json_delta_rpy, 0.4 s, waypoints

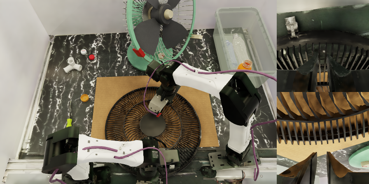R 313 -96 79, 13 -4 -99, 62 79 5, 16. L -12 49 55, -20 5 -98, 22 98 1, 12. Camera -171 63 942, 50 -1 -86, -11 -99 -5

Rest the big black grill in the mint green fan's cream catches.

{"right": {"position": {"x": -0.1, "y": -2.4, "z": -9.9}, "rotation": {"roll": -1.7, "pitch": 0.7, "yaw": 0.1}}, "left": {"position": {"x": 0.0, "y": -0.1, "z": 0.1}, "rotation": {"roll": 0.0, "pitch": 0.0, "yaw": 0.1}, "grip": 0.00}}
